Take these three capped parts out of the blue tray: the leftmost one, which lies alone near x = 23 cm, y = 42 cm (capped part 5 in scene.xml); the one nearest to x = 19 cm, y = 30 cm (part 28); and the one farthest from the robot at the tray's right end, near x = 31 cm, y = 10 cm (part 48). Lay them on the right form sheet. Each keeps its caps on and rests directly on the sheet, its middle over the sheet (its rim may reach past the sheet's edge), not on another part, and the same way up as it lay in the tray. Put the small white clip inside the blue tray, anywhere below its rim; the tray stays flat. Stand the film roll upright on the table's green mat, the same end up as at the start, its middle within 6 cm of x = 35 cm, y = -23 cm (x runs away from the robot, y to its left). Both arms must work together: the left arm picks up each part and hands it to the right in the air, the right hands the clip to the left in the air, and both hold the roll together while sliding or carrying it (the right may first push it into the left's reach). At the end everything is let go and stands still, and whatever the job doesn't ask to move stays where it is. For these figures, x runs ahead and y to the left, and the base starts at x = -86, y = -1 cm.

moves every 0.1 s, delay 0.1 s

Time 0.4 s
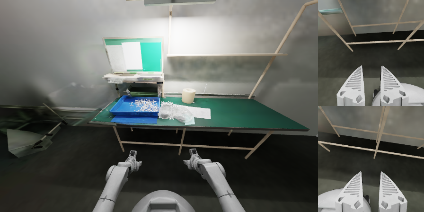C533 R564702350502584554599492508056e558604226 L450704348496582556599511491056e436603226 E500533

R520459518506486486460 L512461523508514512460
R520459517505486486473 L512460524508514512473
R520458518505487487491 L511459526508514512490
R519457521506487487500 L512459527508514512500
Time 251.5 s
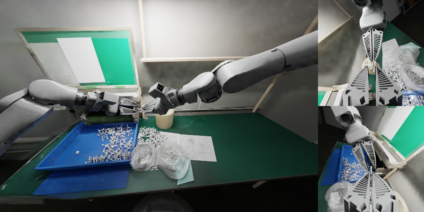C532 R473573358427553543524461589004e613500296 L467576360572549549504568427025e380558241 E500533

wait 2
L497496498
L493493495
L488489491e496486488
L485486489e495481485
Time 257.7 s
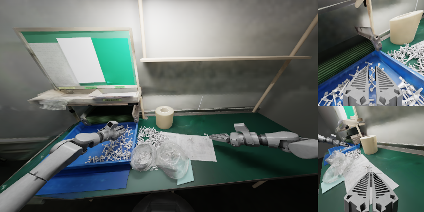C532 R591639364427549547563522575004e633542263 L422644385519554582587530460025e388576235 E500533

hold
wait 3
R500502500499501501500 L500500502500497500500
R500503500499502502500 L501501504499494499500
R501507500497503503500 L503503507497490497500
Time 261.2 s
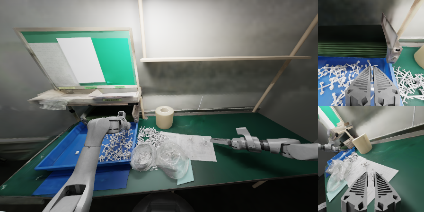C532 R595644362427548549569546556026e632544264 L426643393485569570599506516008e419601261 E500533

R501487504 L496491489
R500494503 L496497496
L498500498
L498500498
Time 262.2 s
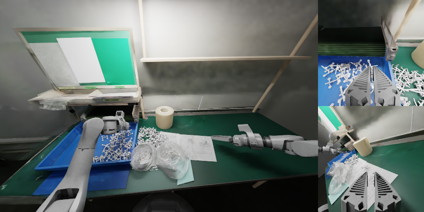C532 R596639364428547550569545557026e633542262 L425640389484569570599507516008e415599258 E500533

L484496497504500500500e488497483
L477492495506500501500e482495476
L474487494507502502500e477491472
L474480494508504504500e473487469
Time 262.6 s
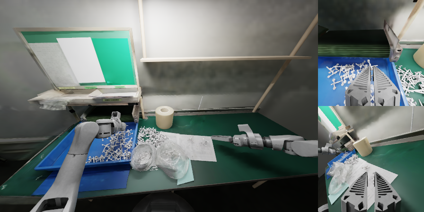C532 R596639364428548550569545557026e633542262 L418636388484564576599507515008e409597250 E500533

L479474494509507506500e471482466
L488467493510511507500e470477465
L500463491510515509500e470472465
L516463489508519510500e471469468
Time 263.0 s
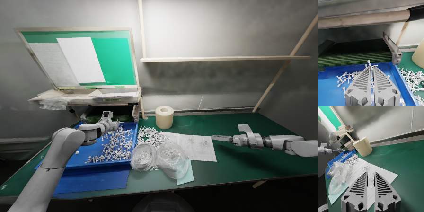C532 R596639364428548550569545557026e633542262 L412625386489553584599513505008e400591239 E500533

L532465485507523511500e473466473
L543468481506525512500e475464476
L553477476504526512500e478464481
L557484472502526511500e482466487
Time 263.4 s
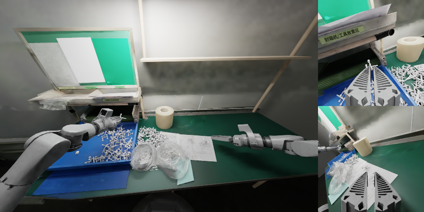C532 R596639364428548550569545557026e633542262 L425610381509544589593529476008e390578228 E500533

L556491469500524510500e485470491
L549497470499521509500e489475495
L538500475499516507500e492482497
L523500484500510504500e496489498
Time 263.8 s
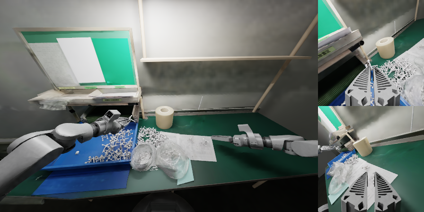C532 R596639364428548550569545557026e633542262 L445607370530547583577540450008e384567225 E500533

L511500493500504501500e498495499
L504500498
L502499500
hold
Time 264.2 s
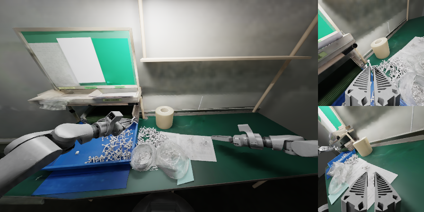C532 R596639364428548550569545557026e633542262 L449607367534548581573541445008e383565224 E500533

hold
L505495502501502500500e500500502
L519484506504507499500e499500508
L536469510508514499500e499501515
L548457510511521501500e498501523
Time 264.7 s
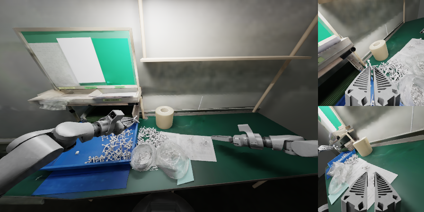C532 R596639364428548550569545557026e633542262 L455603368540545580569542442008e383565227 E500533

L554450506513525503500e498499528
L554450499515528506500e498497531
L549457490515529509500e498494531
L539468484514528513500e498492530
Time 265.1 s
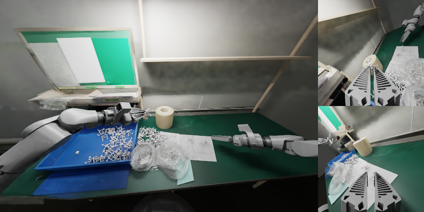C532 R596639364428548550569545557026e633542262 L477587368565536567543556429008e382564237 E500533

L527480482512525515500e498491528
L516489483510521515500e499490524
L506495488508516513500e499491518
L501498494506510509500e499494511
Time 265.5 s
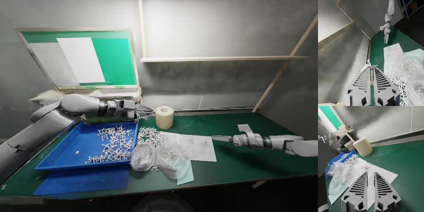C532 R596639364428548550569545557026e633542262 L488582361576543548506570429008e382561246 E500533

L499498499503504504500e500497504
hold
hold
hold
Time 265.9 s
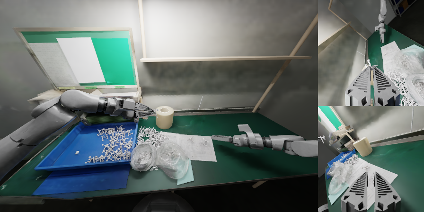C532 R596639364428548550569545557026e633542262 L488581360577545546498573432008e381560249 E500533

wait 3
R497500500500499500500e500500502
R489499499500497500500e500499503
R477498498500494498500e500497504
R466497499501490497500e500495505
R457492501504488496500e500495506
R450491499505485494500e500493506
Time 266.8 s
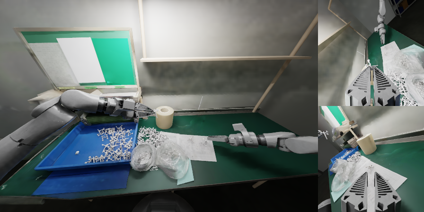C532 R586640362425550543564543563026e633541263 L488581360577545545498573432008e381560249 E500533

R444487498507483493500e500490507
R443481500510481491500e500489508
R442479499513480489500e500487507
R444474501516479488500e500486507
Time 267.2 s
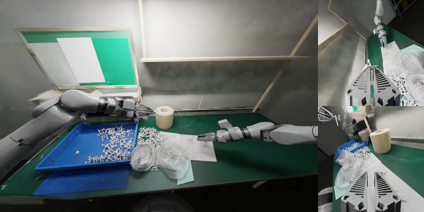C532 R562635359422557528548525584026e632537266 L488581360577545545498573432008e381560249 E500533

R445470503519478487500e500485507
R447465507523479487500e499485506
R448459509526479487500e500484505
R450453510529479487500e500483504
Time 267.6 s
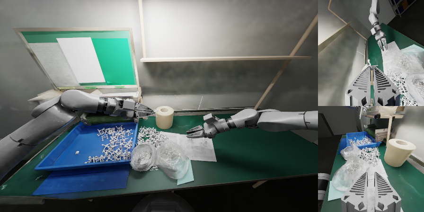C532 R543626359426563523526495596026e632532268 L488581360577545545498573432008e381560249 E500533

R451448511531480488500e500483503
R451443510532481490500e500483502
R452441506531482491500e500484501
R453440503531484493500e499485500
